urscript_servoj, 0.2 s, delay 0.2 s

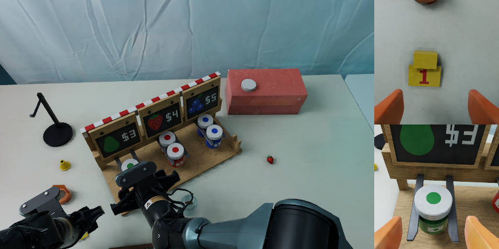R joints 64 111 -51 62 -36 -35, 299 63 112, 77 40 -50, 47 -89 1, 63. L joints -45 76 -26 24 38 -93, 189 206 75, 32 9 -94, 50 -86 8, 63. Camera -13 -46 746, 59 -3 -80, -5 -100 0
servoj([1.1199, 1.9352, -0.8843, 1.0788, -0.6300, -0.6033]) # right
rq_move(95) # right
servoj([-0.7849, 1.3266, -0.4560, 0.4275, 0.6549, -1.6254]) # left
rq_move(95) # left

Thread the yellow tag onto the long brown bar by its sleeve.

rq_move(92) # right
servoj([-0.8069, 1.3777, -0.4344, 0.4629, 0.6585, -1.6383]) # left
rq_move(93) # left
